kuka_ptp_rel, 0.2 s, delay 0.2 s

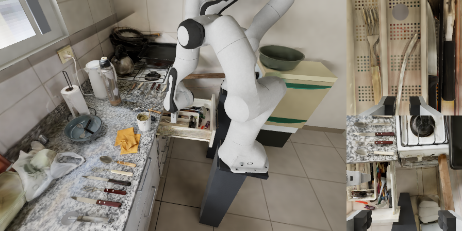R joints 18 -39 -18 -162 -14 123 56, 324 -306 293, 0 1 -100, 0 -100 -1, 75. L joints -41 48 -1 -130 3 176 -1, 346 -6 -95, -3 2 -100, 3 -100 -2, 15. Camera 169 837 694, 17 -73 -67, -97 -23 0

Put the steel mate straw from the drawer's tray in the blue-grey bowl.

R: GRIP(77.7)
L: PTP_REL {A1 -0.06, A2 -0.01, A3 0.11, A4 0.03, A5 0.39, A6 -0.07, A7 -0.42}
L: GRIP(15.4)
